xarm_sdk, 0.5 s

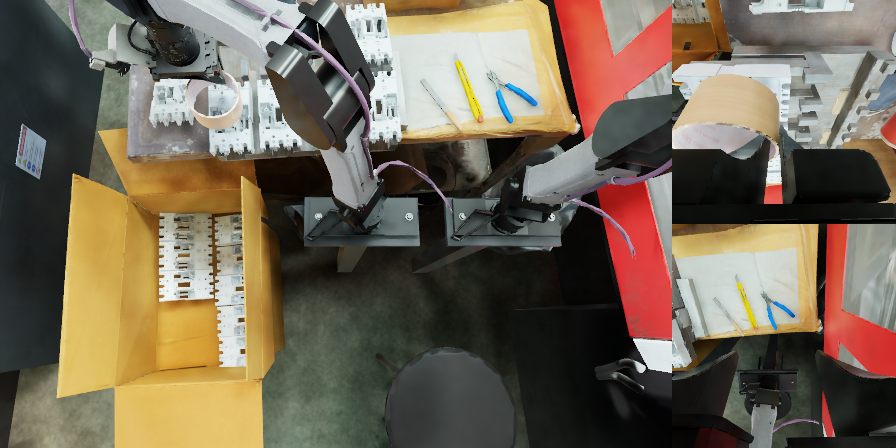R 274 -187 306, 46 0 -89, 0 -100 0, 87. L 210 401 156, 8 7 -99, 99 9 8, 9. Camera -187 218 795, 22 -3 -98, -1 -100 3
right.set_servo_cartesian([273.6, -186.7, 306.3, 179.8, -27.3, 0.1])
right.set_gripper_position(850)
left.set_servo_cartesian([209.8, 401.5, 156.1, 175.2, -3.6, 95.7])
left.set_gripper_position(88)

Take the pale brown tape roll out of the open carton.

right.set_servo_cartesian([273.8, -186.7, 306.4, 179.8, -27.3, 0.1])
left.set_servo_cartesian([211.3, 397.7, 128.8, 177.7, -1.7, 95.9])
left.set_gripper_position(0)
